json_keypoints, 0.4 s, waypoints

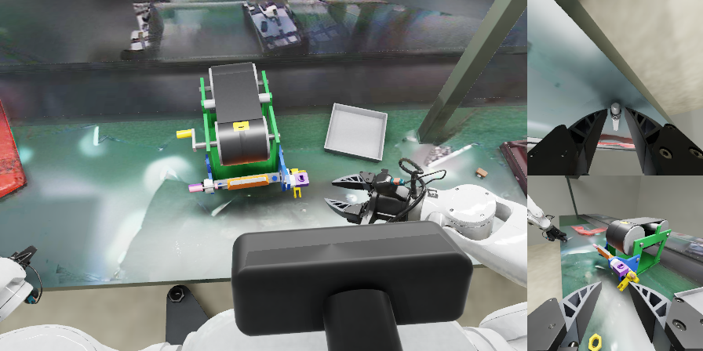R 362 -128 170, 45 80 -40, 87 -49 0, 43. L 286 632 15, 38 47 -79, -78 63 -1, 37. Camera 11 48 872, 50 -3 -87, -5 -100 0
{"right": {"points": [307.8, -223.8, 219.0, 334.4, -112.7, 170.6, 389.2, -143.8, 170.3]}, "left": {"points": [239.6, 575.4, 110.8, 263.6, 649.6, 15.3, 307.8, 614.1, 15.6]}}

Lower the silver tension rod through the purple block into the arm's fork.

{"right": {"points": [307.8, -223.5, 219.2, 333.9, -112.1, 170.8, 389.7, -143.8, 170.5]}, "left": {"points": [241.0, 576.8, 109.8, 264.7, 651.6, 14.5, 309.6, 615.3, 14.7]}}
